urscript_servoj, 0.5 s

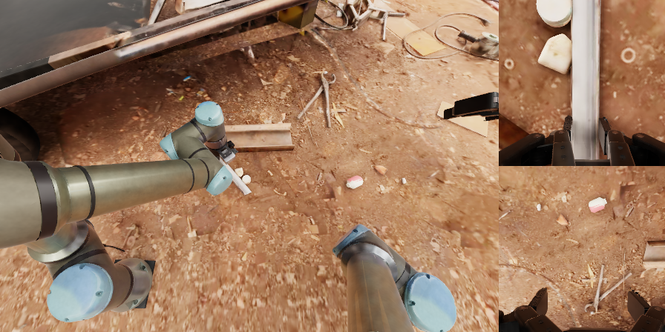R joints 45 -127 111 -94 -71 -41, 371 -458 417, 46 1 -89, -1 100 1, 88. L joints 44 -71 118 -138 -88 -86, 450 135 18, 2 2 -100, -65 76 0, 31. Camera 70 4 759, 44 1 -90, 2 -100 0
servoj([0.7796, -2.2144, 1.9327, -1.6461, -1.2336, -0.7200]) # right
rq_move(0) # right
servoj([0.7674, -1.2417, 2.0679, -2.4120, -1.5442, -1.5077]) # left
rq_move(165) # left

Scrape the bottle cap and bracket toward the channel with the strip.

servoj([0.7345, -1.2216, 2.0310, -2.3797, -1.5431, -1.9747]) # left
rq_move(255) # left
